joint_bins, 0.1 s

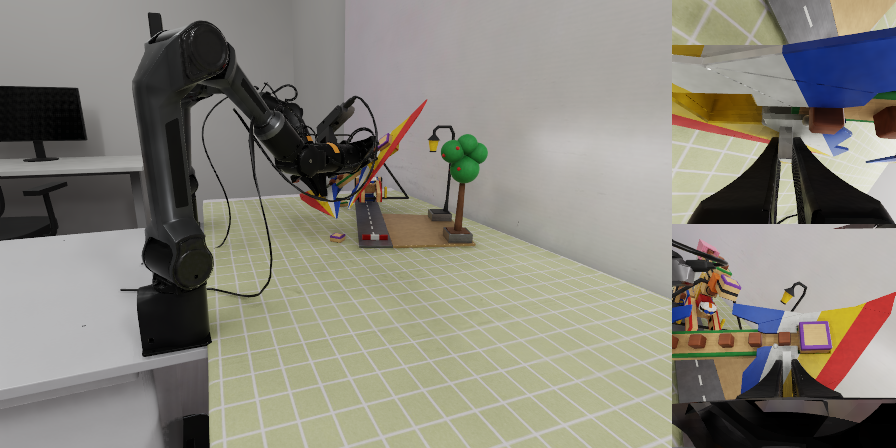R joints 30 91 -44 2 -42 -35, 413 -68 224, 88 47 -6, 42 -71 56, 7. L joints -22 98 -70 -31 45 -40, 338 57 123, 21 -47 -86, 48 -71 51, 8. Camera 32 -842 319, 35 89 -28, 93 -36 1

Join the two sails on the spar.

128 128 128 128 127 128 0 127 130 123 130 130 124 0
